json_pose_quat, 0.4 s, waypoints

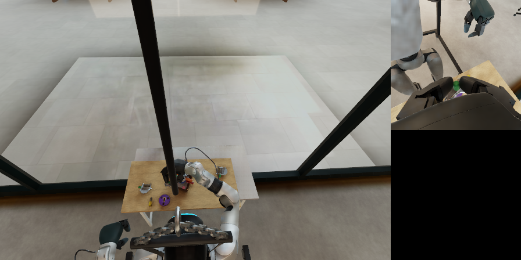R 277 74 295, -59 47 -66, 49 85 18, 8, tips -24 72 122, -24 88 121, -58 39 54. L 102 264 168, 9 -31 -95, 99 -7 12, 22, tips 13 66 125, 12 90 123, 46 35 50. Camera -75 -17 1056, 66 -4 -75, -5 -100 1
{"right": {"position": [0.277, 0.074, 0.295], "rotation": [0.372, -0.197, -0.888, -0.184], "gripper": 0.008, "thumb": [-0.024, 0.072, 0.122], "index": [-0.024, 0.088, 0.121], "middle": [-0.058, 0.039, 0.054]}, "left": {"position": [0.102, 0.264, 0.168], "rotation": [0.146, 0.726, 0.668, -0.069], "gripper": 0.022, "thumb": [0.013, 0.066, 0.125], "index": [0.012, 0.090, 0.123], "middle": [0.046, 0.035, 0.050]}}

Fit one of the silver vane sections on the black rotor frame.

{"right": {"position": [0.314, 0.055, 0.273], "rotation": [0.398, -0.403, -0.796, -0.212], "gripper": 0.000}, "left": {"rotation": [0.147, 0.727, 0.668, -0.070], "gripper": 0.025, "index": [0.012, 0.089, 0.123]}}
